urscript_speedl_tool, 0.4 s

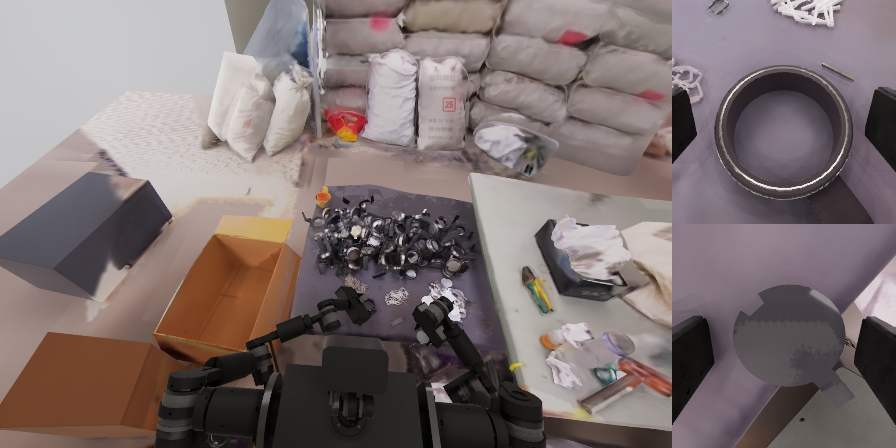R 382 1200 424, 0 100 0, 46 0 -89, 68. L 153 1182 557, 62 70 35, 49 0 -87, 82. Camera 1214, 1 75 66, 100 -1 0

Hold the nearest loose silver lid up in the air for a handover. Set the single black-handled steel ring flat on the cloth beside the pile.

speedl(in_tool([-0.001, 0.001, 0.005, 0.00, 0.00, 0.00]), a=5) # right
rq_move(68) # right
speedl(in_tool([-0.010, 0.000, 0.015, 0.01, 0.01, 0.00]), a=5) # left
rq_move(28) # left
